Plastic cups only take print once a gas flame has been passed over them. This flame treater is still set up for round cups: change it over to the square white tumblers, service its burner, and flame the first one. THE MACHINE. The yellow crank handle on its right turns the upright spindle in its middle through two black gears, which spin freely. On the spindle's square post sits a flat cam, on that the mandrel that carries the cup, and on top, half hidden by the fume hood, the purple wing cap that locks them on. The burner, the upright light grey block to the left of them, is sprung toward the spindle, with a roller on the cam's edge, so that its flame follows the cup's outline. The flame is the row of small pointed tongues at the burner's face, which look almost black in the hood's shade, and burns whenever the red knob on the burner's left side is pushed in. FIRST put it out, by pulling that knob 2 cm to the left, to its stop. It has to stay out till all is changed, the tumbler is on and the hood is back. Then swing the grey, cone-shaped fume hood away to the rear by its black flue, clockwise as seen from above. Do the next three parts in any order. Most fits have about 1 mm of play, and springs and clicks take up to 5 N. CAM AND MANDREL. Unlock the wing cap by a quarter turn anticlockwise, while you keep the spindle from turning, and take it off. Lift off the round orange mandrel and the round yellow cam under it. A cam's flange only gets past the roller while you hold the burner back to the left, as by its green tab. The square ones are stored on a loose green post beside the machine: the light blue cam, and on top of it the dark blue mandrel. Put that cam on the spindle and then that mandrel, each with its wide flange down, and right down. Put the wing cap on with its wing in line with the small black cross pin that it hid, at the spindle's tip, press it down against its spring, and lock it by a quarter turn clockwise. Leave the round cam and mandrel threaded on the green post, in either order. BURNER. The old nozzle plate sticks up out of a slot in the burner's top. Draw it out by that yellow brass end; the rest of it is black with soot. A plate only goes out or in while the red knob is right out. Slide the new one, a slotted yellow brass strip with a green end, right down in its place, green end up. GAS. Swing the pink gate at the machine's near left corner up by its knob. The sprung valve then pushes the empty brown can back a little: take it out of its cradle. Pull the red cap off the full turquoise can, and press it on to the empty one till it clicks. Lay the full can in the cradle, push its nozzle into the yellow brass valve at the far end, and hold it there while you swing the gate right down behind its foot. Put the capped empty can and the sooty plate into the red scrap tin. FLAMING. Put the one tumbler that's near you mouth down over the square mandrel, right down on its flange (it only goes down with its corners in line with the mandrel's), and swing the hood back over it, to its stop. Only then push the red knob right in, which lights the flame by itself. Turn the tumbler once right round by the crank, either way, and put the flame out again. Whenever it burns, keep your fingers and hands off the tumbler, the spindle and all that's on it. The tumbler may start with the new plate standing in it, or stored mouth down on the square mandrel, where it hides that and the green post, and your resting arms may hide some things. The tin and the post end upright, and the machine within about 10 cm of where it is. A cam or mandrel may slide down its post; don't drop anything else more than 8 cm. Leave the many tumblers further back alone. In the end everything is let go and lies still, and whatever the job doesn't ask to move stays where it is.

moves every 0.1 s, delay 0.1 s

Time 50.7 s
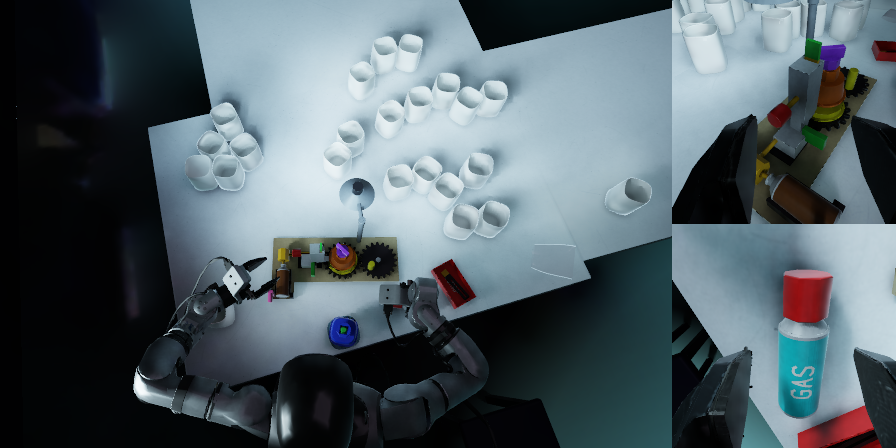C571 R549777287498600500511500599055e570729247 L464745305578526557559500419052e418704245

R506499501
R503500501
hold
hold
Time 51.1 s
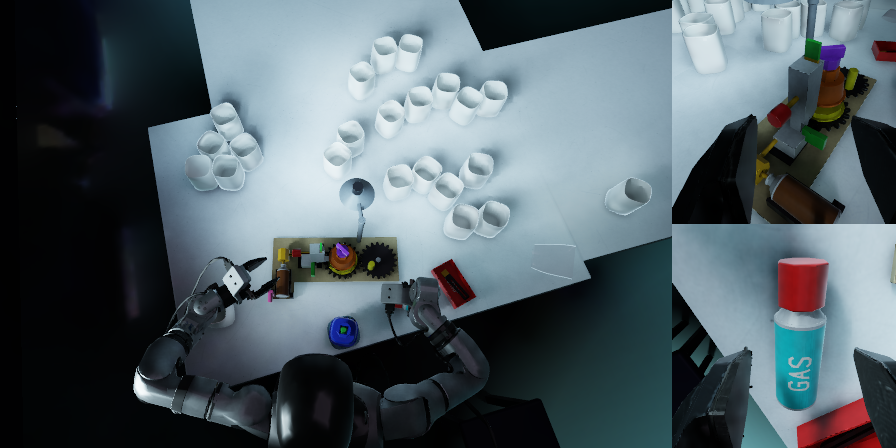C571 R550777287500600501512499599055e570729247 L464745305578526557559500419052e418704245

hold
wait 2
R499506500
R499512500
R499516500
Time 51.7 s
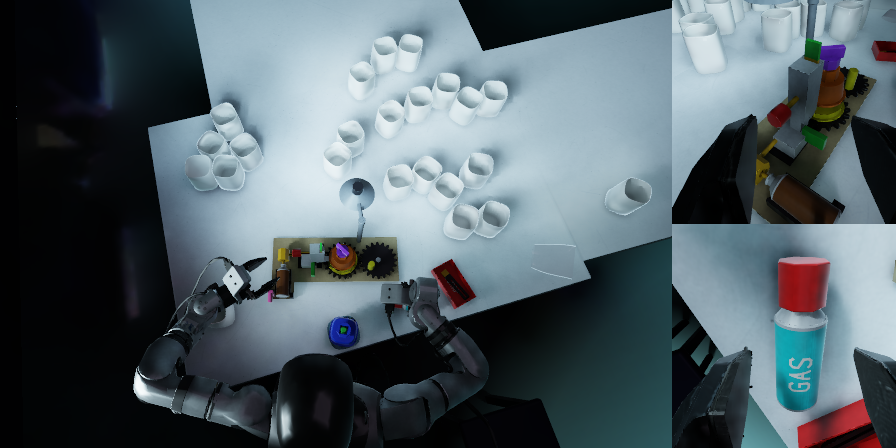C571 R550778288500600501512499599055e570729247 L464745305578526557559500419052e418704245

R500514499e501497501
R500514498e501496502
R499516496
R498518497
